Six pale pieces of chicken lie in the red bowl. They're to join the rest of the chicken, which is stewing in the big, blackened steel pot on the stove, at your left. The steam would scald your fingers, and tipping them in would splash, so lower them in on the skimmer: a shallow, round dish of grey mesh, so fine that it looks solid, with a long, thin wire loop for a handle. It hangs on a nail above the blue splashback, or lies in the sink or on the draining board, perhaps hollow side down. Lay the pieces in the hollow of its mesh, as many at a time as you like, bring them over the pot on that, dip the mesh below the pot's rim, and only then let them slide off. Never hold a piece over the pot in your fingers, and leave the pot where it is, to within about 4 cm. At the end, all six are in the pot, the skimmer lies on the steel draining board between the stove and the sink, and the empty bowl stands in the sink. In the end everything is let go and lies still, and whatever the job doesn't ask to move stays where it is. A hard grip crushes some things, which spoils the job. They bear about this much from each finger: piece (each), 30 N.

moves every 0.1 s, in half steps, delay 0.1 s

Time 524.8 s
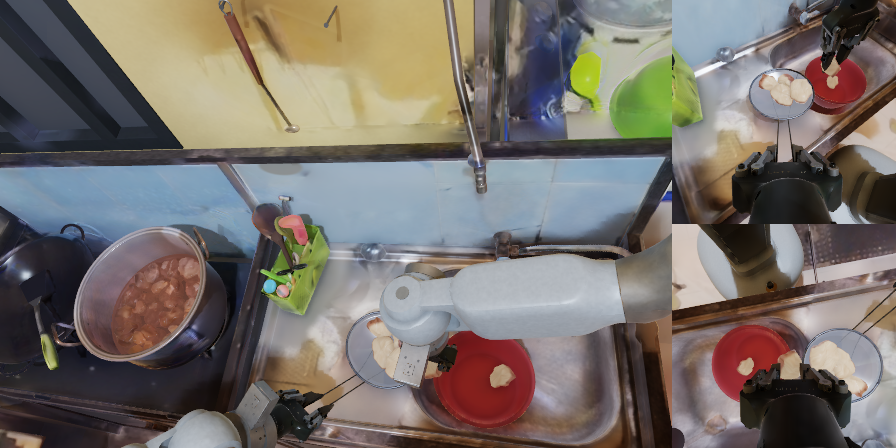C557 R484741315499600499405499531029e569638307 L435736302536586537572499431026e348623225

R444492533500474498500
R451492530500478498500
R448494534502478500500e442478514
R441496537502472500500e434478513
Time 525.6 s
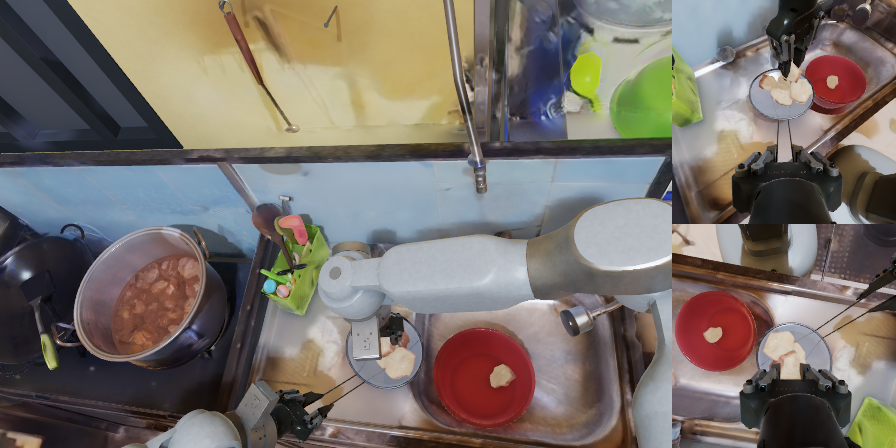C557 R462739326499600499400499495029e546633312 L435736302536586537572499431026e348623225

R453514531502480500500
R447528530502476500500
R459528520500484498500
R483542513500494498500
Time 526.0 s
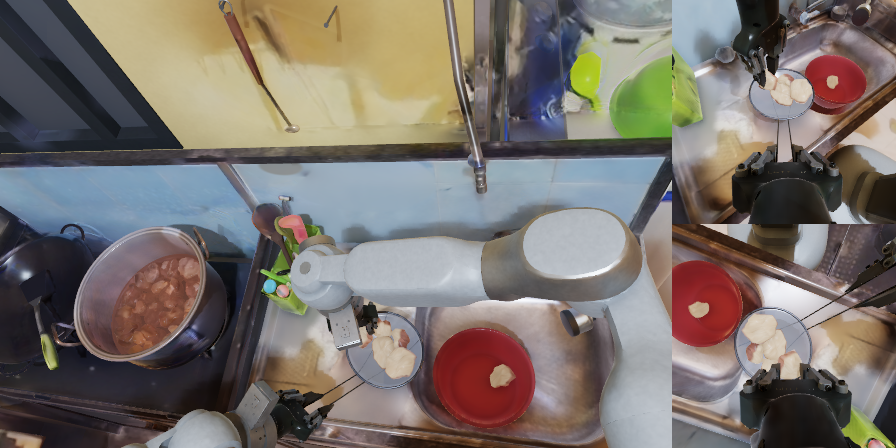C557 R452741331499600500402499478029e535635312 L435736302536586537572499431026e348623225

R494560509
R502566500
R502560498e494554491
R502534500498500500518e502544492
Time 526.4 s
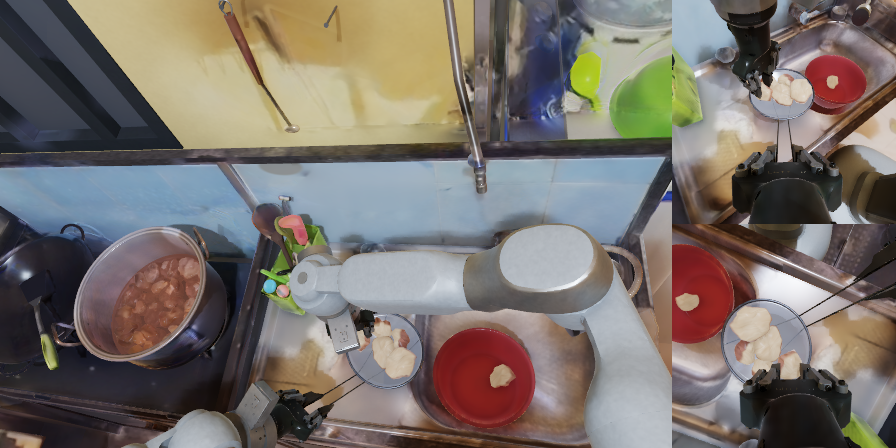C557 R450751333500600501403500476029e530640311 L435736302536586537572499431026e348623225

R501514496496500501518
R501498504500500500513
R503500505
R502476502
